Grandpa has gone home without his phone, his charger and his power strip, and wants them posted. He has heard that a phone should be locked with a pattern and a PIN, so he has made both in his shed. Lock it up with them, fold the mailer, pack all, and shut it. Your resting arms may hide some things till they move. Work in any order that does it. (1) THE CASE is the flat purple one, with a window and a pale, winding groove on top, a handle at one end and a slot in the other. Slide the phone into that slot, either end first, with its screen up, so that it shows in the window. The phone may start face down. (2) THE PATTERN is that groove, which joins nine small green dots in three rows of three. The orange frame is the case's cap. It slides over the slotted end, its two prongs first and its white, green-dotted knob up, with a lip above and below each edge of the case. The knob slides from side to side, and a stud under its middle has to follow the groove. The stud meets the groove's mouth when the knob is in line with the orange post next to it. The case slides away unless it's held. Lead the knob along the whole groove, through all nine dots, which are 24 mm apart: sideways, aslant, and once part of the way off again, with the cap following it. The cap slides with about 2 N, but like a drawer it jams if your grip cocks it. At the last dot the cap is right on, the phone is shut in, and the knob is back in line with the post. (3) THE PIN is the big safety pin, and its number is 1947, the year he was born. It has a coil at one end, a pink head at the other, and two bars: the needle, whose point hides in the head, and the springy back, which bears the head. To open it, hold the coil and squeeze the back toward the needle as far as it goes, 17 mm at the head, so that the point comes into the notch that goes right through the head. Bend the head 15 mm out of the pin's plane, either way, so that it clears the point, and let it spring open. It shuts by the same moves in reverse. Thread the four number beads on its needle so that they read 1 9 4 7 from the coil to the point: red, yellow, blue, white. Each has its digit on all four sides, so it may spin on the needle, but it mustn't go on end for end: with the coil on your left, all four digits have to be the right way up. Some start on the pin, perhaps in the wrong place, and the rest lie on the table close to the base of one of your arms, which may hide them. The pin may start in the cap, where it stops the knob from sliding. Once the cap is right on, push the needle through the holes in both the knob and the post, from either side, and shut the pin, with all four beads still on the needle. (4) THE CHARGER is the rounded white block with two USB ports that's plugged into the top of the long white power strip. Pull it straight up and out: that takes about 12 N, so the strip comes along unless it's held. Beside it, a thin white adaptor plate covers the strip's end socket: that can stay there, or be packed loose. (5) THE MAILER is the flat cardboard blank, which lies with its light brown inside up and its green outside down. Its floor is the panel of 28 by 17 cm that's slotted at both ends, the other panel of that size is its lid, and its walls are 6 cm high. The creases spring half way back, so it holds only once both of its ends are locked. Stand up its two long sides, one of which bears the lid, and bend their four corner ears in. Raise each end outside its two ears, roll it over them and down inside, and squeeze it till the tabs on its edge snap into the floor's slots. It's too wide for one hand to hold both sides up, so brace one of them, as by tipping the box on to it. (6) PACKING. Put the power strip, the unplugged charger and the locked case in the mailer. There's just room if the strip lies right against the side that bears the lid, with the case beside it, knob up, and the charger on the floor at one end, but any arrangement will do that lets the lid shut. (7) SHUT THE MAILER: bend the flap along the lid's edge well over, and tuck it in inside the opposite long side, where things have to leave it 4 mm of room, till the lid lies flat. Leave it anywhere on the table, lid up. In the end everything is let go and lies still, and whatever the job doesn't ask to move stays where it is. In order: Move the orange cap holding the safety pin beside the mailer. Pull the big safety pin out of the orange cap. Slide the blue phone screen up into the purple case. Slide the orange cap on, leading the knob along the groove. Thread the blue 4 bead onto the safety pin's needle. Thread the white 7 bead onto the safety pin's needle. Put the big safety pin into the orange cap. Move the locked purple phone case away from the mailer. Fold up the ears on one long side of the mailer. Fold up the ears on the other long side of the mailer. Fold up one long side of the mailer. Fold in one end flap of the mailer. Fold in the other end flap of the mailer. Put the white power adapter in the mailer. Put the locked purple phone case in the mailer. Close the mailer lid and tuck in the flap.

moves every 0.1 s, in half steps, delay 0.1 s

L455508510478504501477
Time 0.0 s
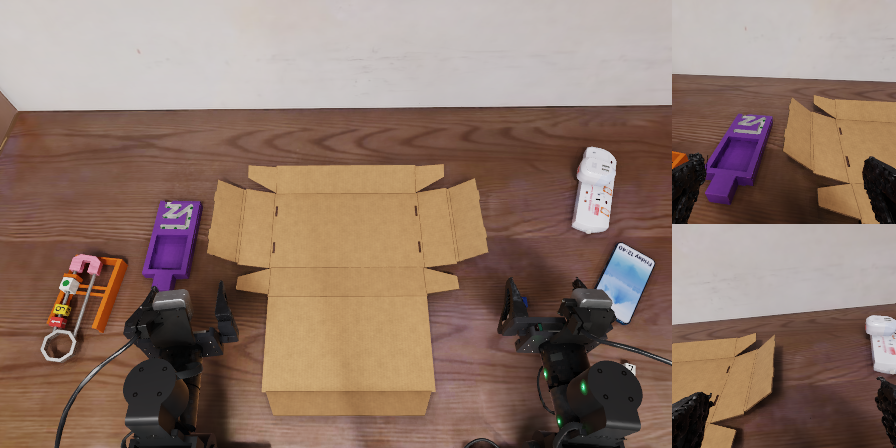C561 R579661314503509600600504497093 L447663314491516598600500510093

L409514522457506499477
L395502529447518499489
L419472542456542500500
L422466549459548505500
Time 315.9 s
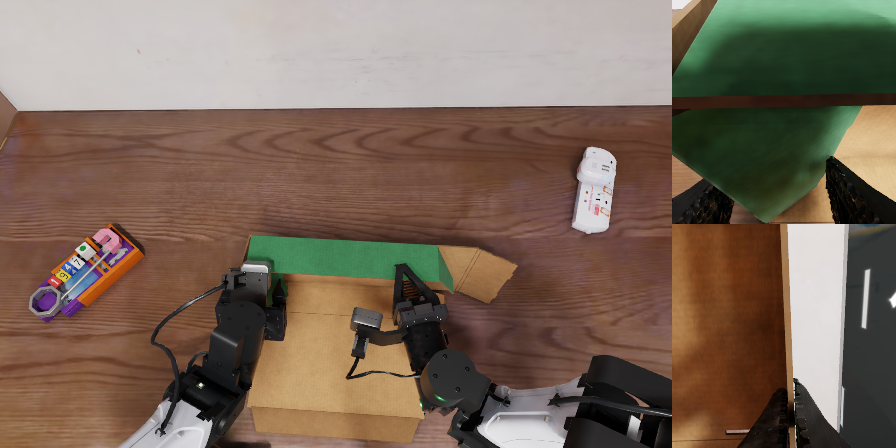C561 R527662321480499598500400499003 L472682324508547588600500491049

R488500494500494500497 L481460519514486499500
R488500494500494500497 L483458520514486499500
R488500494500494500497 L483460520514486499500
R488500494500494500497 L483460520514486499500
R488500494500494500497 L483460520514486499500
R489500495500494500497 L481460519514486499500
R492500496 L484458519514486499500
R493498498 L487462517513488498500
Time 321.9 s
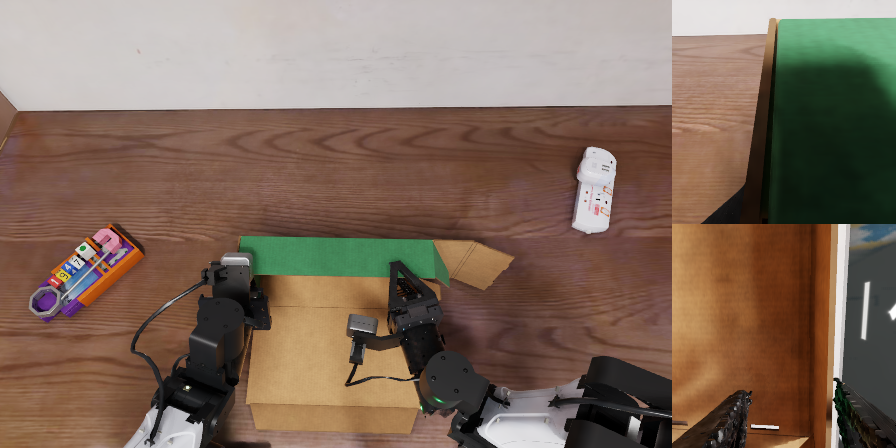C561 R523663318474501596496400500047 L466675327504537593600499496009

R529472444500504507500 L504528492490502503493
R542452449503510510500 L504528492490502503493
R562408477505514516500 L504528492490502503493
R574380503502516516500 L504528492490502503493
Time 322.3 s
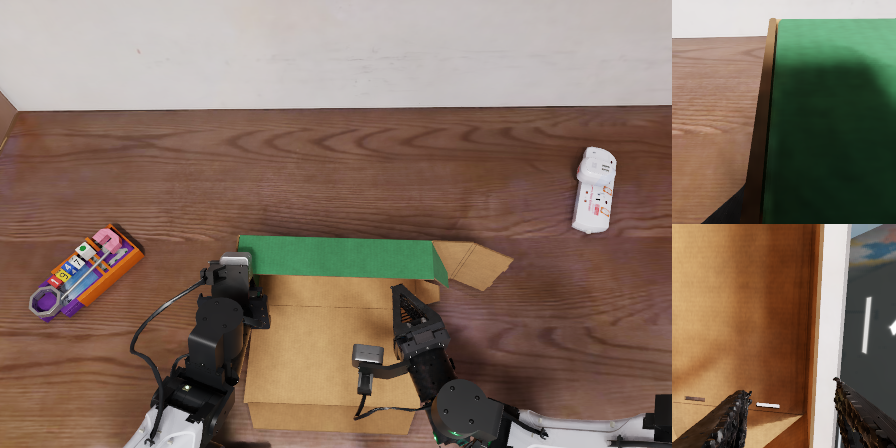C561 R526661308470505595489401502047 L466675327504537593600500496009

R595378525480518524500 L504528492488502501493
R600382536458516533500 L504530492488502501493
R604404533441512545500 L504528492490502503493
R588422530434508553500 L504528492490502503493
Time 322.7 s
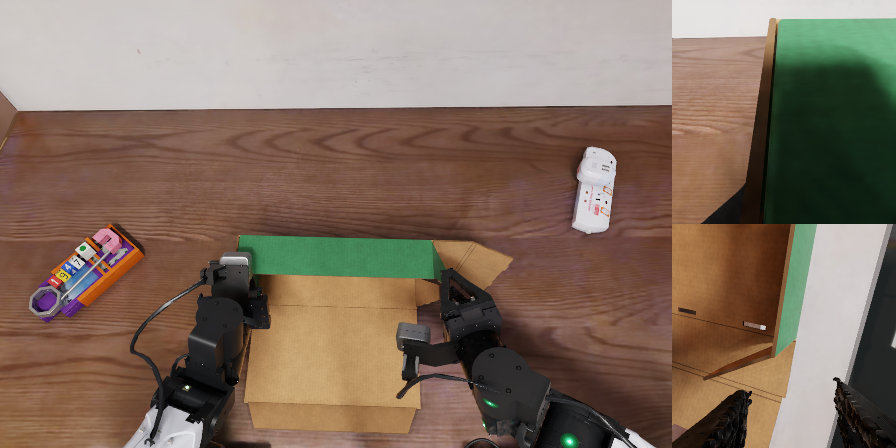C561 R549652313486532594484406530047 L466675327504537593600500496009

R570440525432502557500 L504528492490502503493
R555454524431496558500 L504528492488502501493
R538466525445496570500 L504530492488502501493
R528468529462500580500 L504528492488502501493
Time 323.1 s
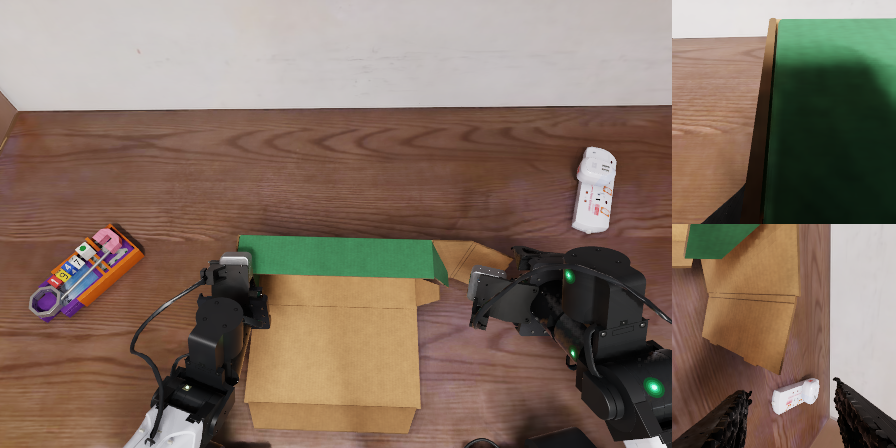C561 R569651317489569572513429570047 L466675327504537593600500496009

R524472527475508585500 L504528492490502503493
R527470527484516586500 L504528492490502503493
R531472529485524585500 L504528492488502501493
R537470530487530584500 L504530492488502501493
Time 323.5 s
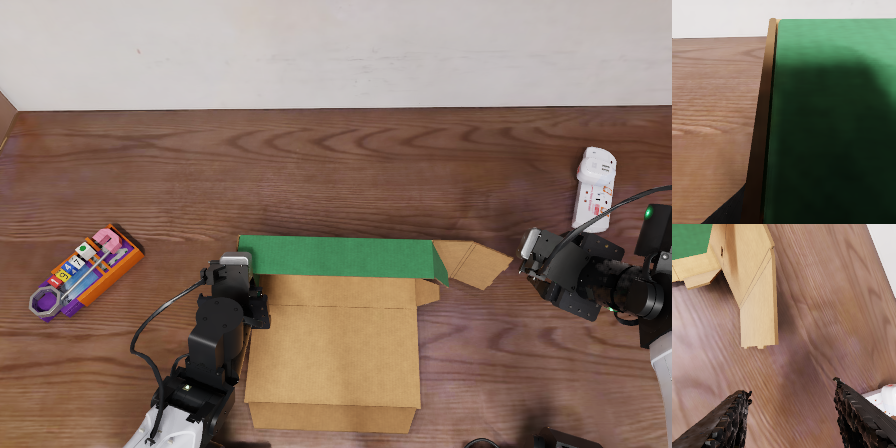C561 R577656320466574558547460579047 L466675327504537593600500496009

R543478538486532582500 L506528491490502503493
R546488543484534581500 L504528492488502501493
R529506553494526564500 L503528490490502503493
R512520561504518546500 L504528492490502503493
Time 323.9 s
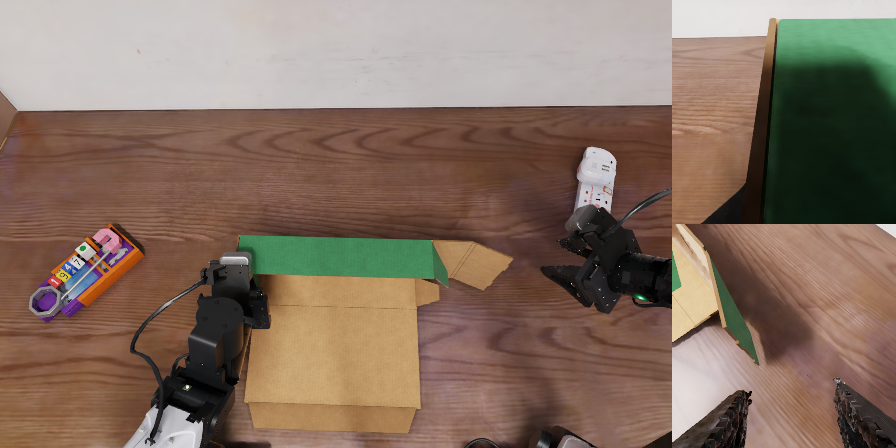C561 R585660325448564556570494571047 L466675327504537593600500496009

R496534560512512533500 L504528492490502503493
R485556548505508531500 L504528492488502501493
R472556536506506532500 L504528492488502501493
R468548528509504536500 L504528492490502503493
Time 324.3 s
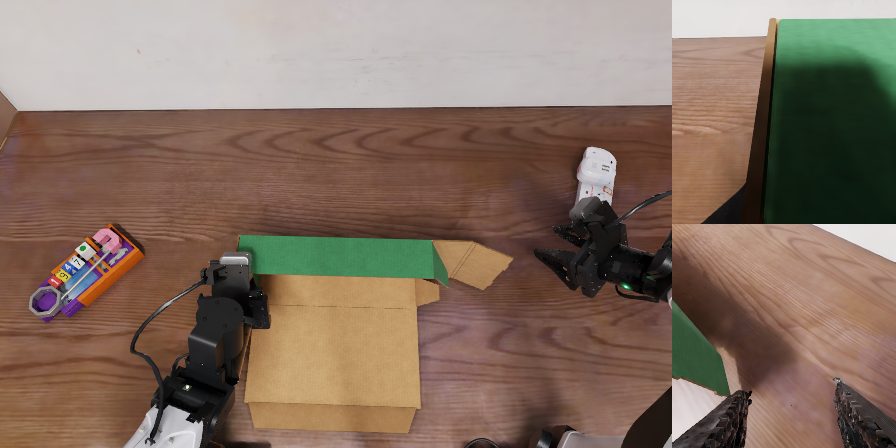C561 R585669335444552565572492569047 L466675327504537593600500496009

R463540517511504539500 L504528492490502503493
R462536513512504541500 L506528491488502501493
R468522501501502536500 L504528492488502501493
R478510494488502531500 L504528492490502503493
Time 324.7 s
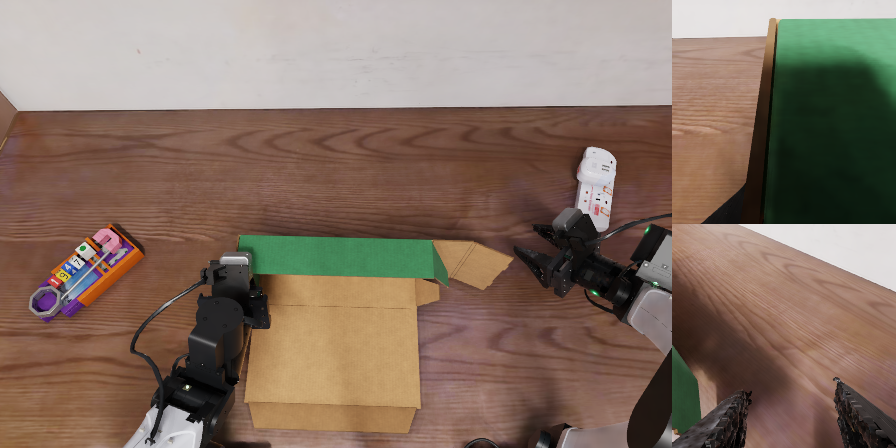C561 R580677339439536570573492568047 L466675327504537593600500496009

R492494499490502520500 L504528492490502503493
R497488502497502510500 L504528492488502501493
R500490503499502508500 L506528491488502501493
R501492504499502506500 L504528492490502503493
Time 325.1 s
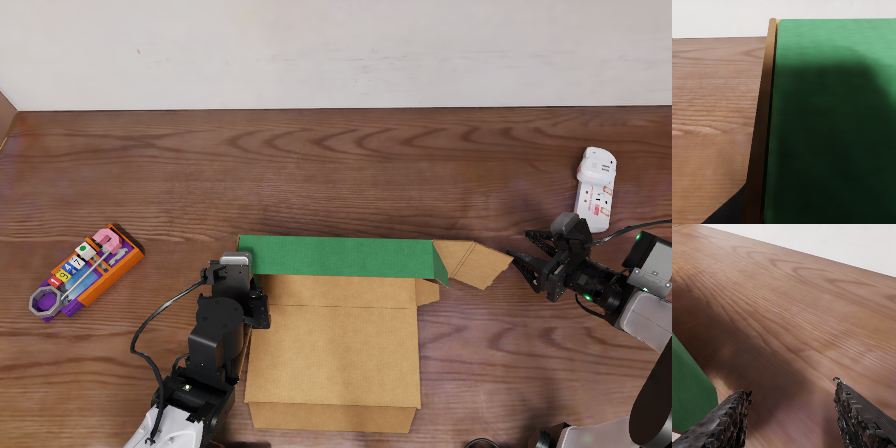C561 R579677338437535569574499568047 L466675327504537593600500496009

R501492504 L504528492490502503493
R502494503 L503528490488502501493
R502492503 L505528489488502501493
R502494503 L506528491490502503493
R502494503 L504528492490502503493
R502494503 L503528490488502501493
R502492503 L503528490488502501493
R502492503 L504528492490502503493
R502492503 L503528490490502503493
R502494503 L503528490488502501493
R502494503 L506528491488502501493
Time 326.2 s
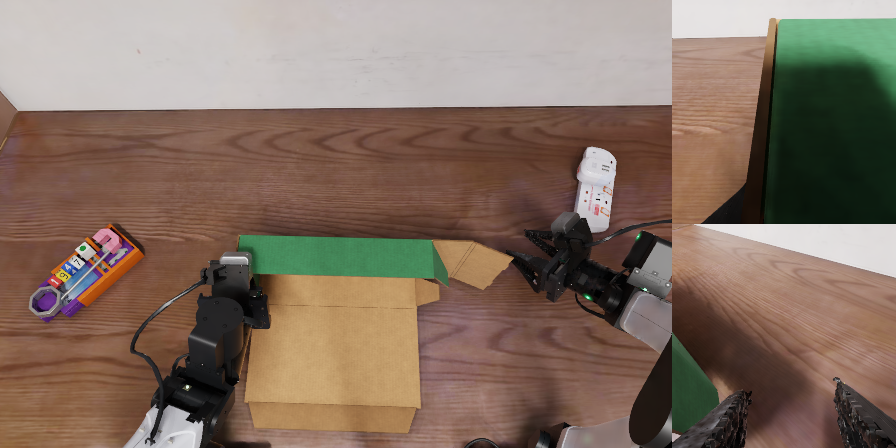C561 R579677338436534569574500568047 L466675327504537593600500496009

R502494503 L506528491490502503493
R502494503 L504528492490502503493
R502494503 L503528490488502501493
R502494503 L503528490488502501493
